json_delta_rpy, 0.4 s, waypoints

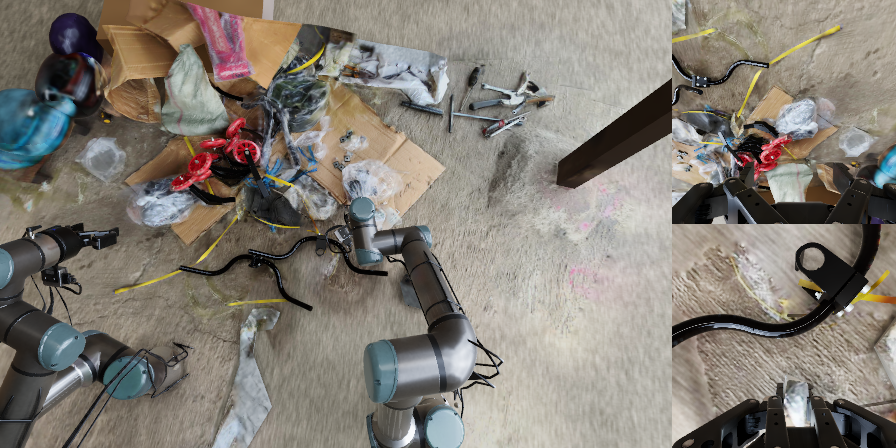R 558 -144 27, 0 0 -100, 76 65 0, 24. L 377 515 430, 50 1 -87, -2 100 0, 88. Camera 228 -118 1344, 26 4 -96, 14 -99 0

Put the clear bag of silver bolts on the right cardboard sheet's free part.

{"right": {"position": {"x": -1.5, "y": -5.0, "z": 21.9}, "rotation": {"roll": 0.3, "pitch": 0.4, "yaw": 0.0}, "grip": 0.00}}
